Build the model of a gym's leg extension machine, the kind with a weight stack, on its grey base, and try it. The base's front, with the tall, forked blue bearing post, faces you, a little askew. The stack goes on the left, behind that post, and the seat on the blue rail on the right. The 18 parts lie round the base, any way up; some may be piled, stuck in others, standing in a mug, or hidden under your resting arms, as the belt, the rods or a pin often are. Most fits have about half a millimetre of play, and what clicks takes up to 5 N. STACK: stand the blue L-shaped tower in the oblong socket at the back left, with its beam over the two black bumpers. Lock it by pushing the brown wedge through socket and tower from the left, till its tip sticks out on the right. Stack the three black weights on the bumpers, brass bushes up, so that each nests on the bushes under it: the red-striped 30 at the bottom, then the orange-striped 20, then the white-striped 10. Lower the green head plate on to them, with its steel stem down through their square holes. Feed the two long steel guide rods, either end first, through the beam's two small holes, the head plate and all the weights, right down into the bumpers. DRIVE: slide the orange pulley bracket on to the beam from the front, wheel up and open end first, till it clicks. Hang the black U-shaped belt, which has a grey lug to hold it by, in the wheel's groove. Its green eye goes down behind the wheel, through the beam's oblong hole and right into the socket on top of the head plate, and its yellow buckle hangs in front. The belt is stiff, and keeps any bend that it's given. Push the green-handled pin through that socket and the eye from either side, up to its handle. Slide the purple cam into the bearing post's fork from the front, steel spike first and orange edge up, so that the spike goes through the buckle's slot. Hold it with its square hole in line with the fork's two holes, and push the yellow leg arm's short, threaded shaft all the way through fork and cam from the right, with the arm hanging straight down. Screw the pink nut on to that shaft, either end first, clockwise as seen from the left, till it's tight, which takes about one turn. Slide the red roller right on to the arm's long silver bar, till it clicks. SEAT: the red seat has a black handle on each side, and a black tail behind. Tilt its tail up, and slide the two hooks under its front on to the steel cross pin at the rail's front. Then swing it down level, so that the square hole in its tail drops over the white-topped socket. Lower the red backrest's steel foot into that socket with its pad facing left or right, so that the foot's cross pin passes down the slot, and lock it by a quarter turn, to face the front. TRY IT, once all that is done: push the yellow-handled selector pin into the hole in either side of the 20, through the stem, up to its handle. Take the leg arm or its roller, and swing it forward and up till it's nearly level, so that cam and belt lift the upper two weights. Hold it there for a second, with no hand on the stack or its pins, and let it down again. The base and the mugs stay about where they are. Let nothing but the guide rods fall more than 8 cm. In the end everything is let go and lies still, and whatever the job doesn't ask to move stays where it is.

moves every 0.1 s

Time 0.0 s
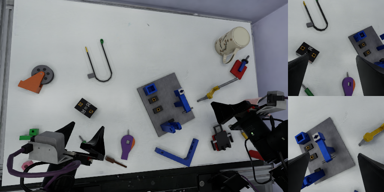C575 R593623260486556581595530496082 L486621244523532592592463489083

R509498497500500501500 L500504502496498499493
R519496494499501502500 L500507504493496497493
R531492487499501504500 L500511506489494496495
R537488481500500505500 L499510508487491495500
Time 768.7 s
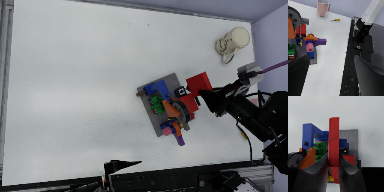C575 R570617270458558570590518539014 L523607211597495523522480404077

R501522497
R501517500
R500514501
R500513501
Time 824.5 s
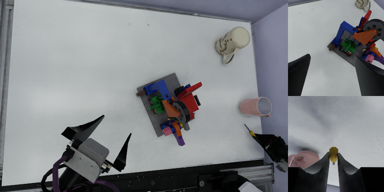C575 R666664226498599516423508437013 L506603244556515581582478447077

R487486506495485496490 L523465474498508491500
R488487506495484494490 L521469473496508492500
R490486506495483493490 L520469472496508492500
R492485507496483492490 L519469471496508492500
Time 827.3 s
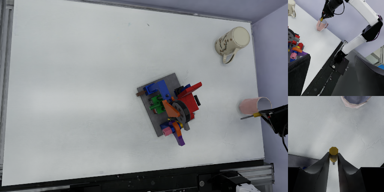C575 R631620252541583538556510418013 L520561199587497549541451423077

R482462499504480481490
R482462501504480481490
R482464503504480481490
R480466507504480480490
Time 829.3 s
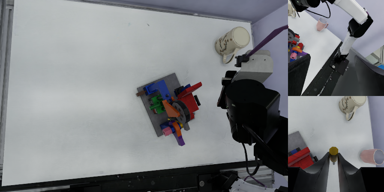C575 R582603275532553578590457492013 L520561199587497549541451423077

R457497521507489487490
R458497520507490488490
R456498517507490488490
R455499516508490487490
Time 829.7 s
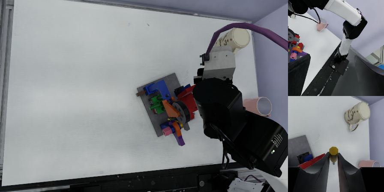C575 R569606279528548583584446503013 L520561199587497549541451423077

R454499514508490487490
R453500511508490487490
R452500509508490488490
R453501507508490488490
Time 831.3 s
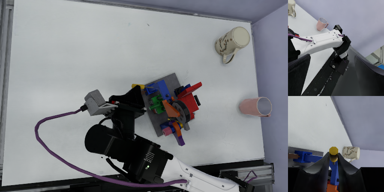C575 R519628271506534594536411530013 L520561199587497549541451423077

R481539482501491488490
R484539481501490488490
R487537481501490489490
R490535479501489490490
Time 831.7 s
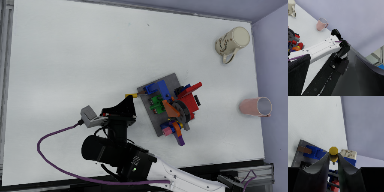C575 R516642265502536593516408535013 L520561199587497549541451423077

R492531478500488492490
R493527478500488494490
R496522477500488495490
R498516476501487496490
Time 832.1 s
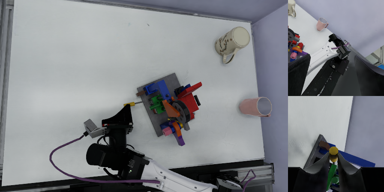C575 R518658258498540592496408540013 L520561199587497549541451423077

R499512476501488497490
R501509477501488498490
R500506480502489499490
R502504483502490500490
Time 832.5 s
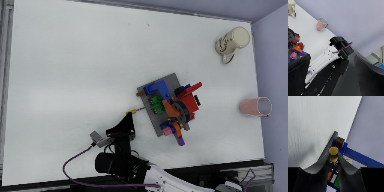C575 R521667251493542590482410541013 L520561199587497549541451423077

R498496489502493503490
R500490496502495505490
R503486500502497506490
R507486501502498506490
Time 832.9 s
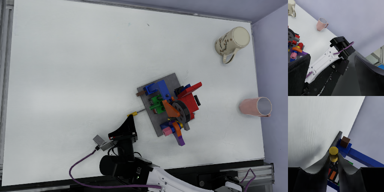C575 R523669250490543590477411540013 L520561199587497549541451423077

R508487502502498506490
R507488503502499506490
R507488505502499506490
R507487506503500507490
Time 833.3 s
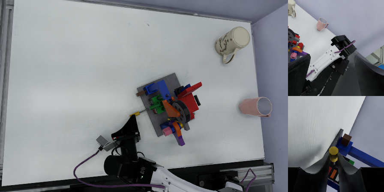C575 R525669250489543589476412540013 L520561199587497549541451423077

R508487506503500507490
R505486505503500507490
R502486503502500507490
R500486502502500507490
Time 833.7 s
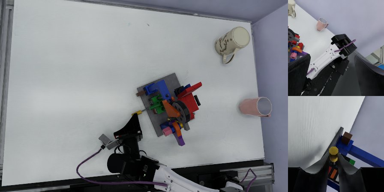C575 R527669251489543590477411540013 L520561199587497549541451423077

R500487501502499506490
R500487501502500506490
R500487501502500506490
R499488502502500505490
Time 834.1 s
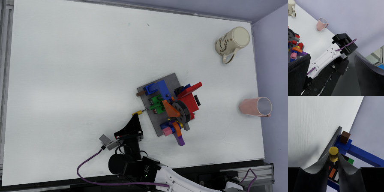C575 R527667251487542590479410539013 L520561199587497549541451423077

R499492502502500504490
R500497501
R501502500
R501503499
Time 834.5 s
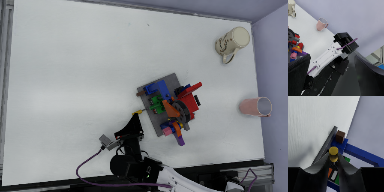C575 R527665251486540590482409538013 L520561199587497549541451423077

R501503499
R501503499
R501502499
R500502500
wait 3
R502502500499500501490
R503502500
R505501501
R506500502
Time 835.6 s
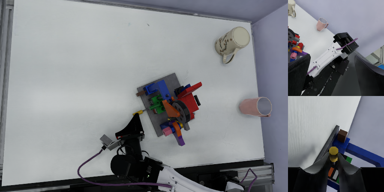C575 R528667251487541590481410538013 L520561199587497549541451423077

R505498503
R503496503500500503490
R503494503500500504490
R504494503500500503490
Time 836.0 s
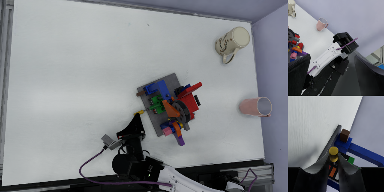C575 R529668251486541590481410538013 L520561199587497549541451423077

R504492504500500503490
R504492506
R504493505
R505495503
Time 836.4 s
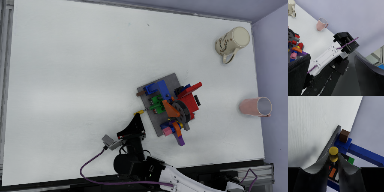C575 R528667251485541590482410539013 L520561199587497549541451423077

R508495504
R509495506
R509495506
R508495506
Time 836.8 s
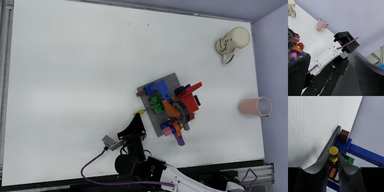C575 R529667251483541589482409538013 L520561199587497549541451423077

R508495506
R508495506
R509495506
R508495506
R508495506
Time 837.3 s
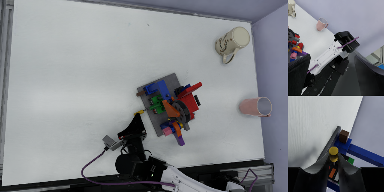C575 R529667251482542589483410539013 L520561199587497549541451423077

R508496505501503499490
R508497504501503499490
R508498504501503498490
R508498503501503498490
R508498503502503498490
R508498503502503498490
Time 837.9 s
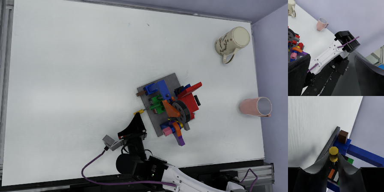C575 R528667252482542589483410539013 L520561199587497549541451423077

R508498503502503498490
R508499503501503498490
R507499503501503498490
R508499503501503498490
R508499503501503498490
R508499503501503498490
R508499503501503498490
R507499503501503497490
R505499501501503497490
R502499500501503497490
R501499500501503497490
R499500499501503498490
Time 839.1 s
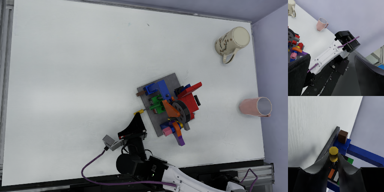C575 R528666252482542589484410540013 L520561199587497549541451423077

R497500499502503498490
R497499498502503498490
R496498498502503498490
R496499498502503498490
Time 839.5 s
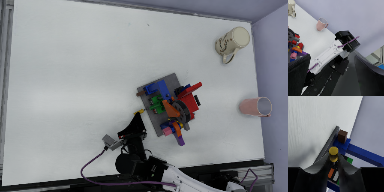C575 R529666252484542589484409539013 L520561199587497549541451423077

R496499498502503498490
R491501496
R484501492
R479500490501496502490
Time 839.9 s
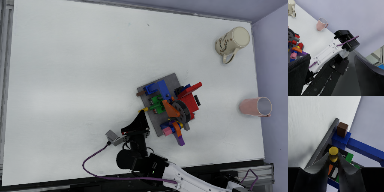C575 R533666254489542590483410540013 L520561199587497549541451423077

R479500490501496502490
R481500491501496502490
R482500492500496502490
R485500493500496503490
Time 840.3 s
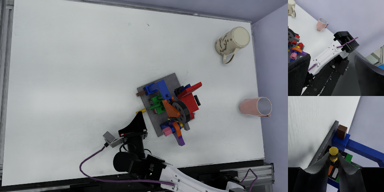C575 R530666252489540591483409538013 L520561199587497549541451423077

R490500497499497502490
R495501499
R498502501
R500504501
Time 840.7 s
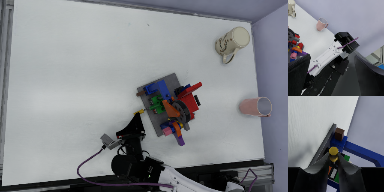C575 R528664252487540591484409537013 L520561199587497549541451423077

R501505501
R501505501
R501505500
R500505499
R501505499
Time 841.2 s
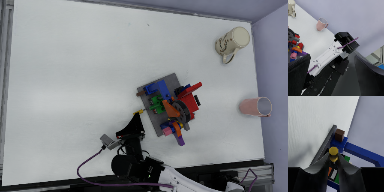C575 R527665252486540591484409538013 L520561199587497549541451423077

R501504499
R502503499
R502503500
R503502500
